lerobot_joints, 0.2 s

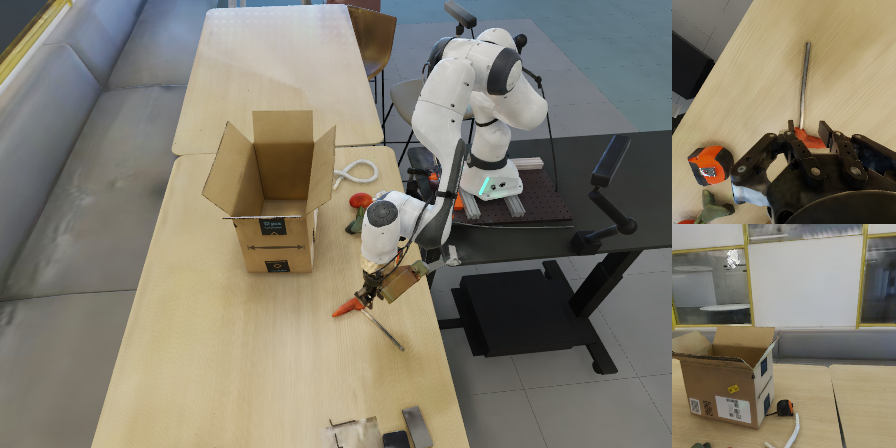R joints 37 36 11 -106 -8 142 103, 435 479 93, -2 4 -100, 78 62 1, 41. Camera 578 1097 1104, -4 -67 -74, -100 6 0
{"j1.pos": 37.2, "j2.pos": 36.4, "j3.pos": 10.6, "j4.pos": -105.6, "j5.pos": -7.8, "j6.pos": 142.0, "j7.pos": 103.1, "grip.pos": 47}

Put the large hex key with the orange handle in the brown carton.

{"j1.pos": 39.1, "j2.pos": 39.2, "j3.pos": 8.6, "j4.pos": -102.3, "j5.pos": -9.6, "j6.pos": 140.9, "j7.pos": 105.4, "grip.pos": 48}
